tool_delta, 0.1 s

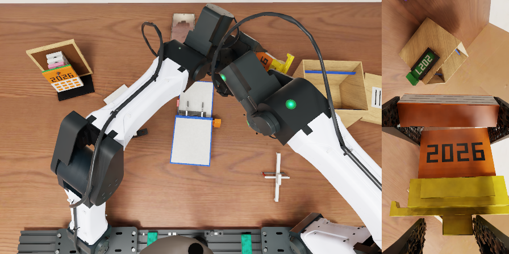R 186 606 299, 36 73 58, 33 -68 65, 46. L 146 652 384, 78 59 21, 35 -70 62, 80. Camera 883, 0 94 34, 100 0 0

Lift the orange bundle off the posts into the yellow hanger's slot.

R501509468497502504501 L503501500500502500459
